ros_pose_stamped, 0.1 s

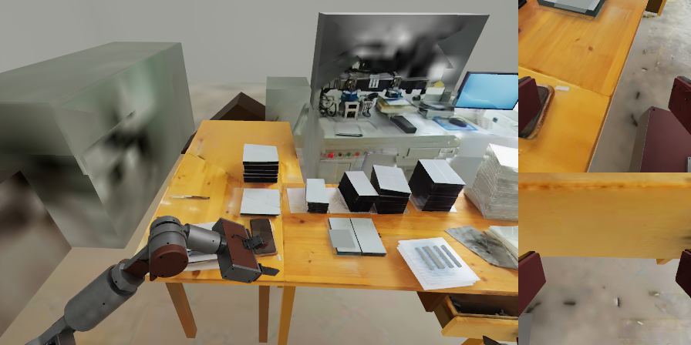R 350 -696 -89, 66 -3 -75, -5 -100 0, 84. L 473 -22 126, 24 -73 -64, -95 -31 0, 83. Base. Camera 55 0 710, 82 0 -58, 1 -100 0
right_pose: {position: {x: 0.3502, y: -0.6956, z: -0.0886}, orientation: {x: 0.934, y: -0.021, z: 0.356, w: 0.010}}
right_gripper: {position: 0.0840}
left_pose: {position: {x: 0.4732, y: -0.0216, z: 0.1262}, orientation: {x: 0.732, y: -0.533, z: 0.344, w: 0.249}}
left_gripper: {position: 0.0831}
base: {forward: 0.0000, left: 0.0000, turn_left: 0.000}

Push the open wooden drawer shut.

right_pose: {position: {x: 0.3506, y: -0.6961, z: -0.0899}, orientation: {x: 0.934, y: -0.024, z: 0.357, w: 0.012}}
left_pose: {position: {x: 0.4732, y: -0.0218, z: 0.1262}, orientation: {x: 0.732, y: -0.532, z: 0.344, w: 0.249}}
left_gripper: {position: 0.0838}
base: {forward: 0.0000, left: 0.0000, turn_left: 0.001}
